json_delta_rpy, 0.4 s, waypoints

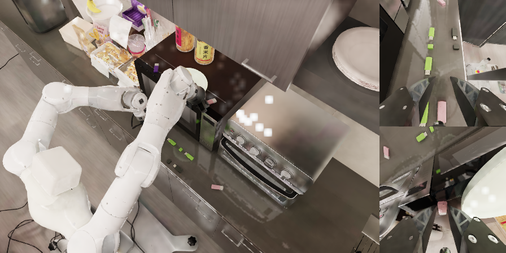R 660 -77 310, 52 -15 -84, 40 91 9, 19. L 480 58 40, 2 -50 -87, -100 -3 0, 32. Camera 123 -486 1242, 37 35 -86, 69 -72 0

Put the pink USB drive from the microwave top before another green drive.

{"right": {"position": {"x": -25.3, "y": 5.4, "z": 23.2}, "rotation": {"roll": -0.9, "pitch": 2.5, "yaw": 5.6}, "grip": 0.00}, "left": {"position": {"x": 0.6, "y": -0.5, "z": 0.0}, "grip": 0.43}}
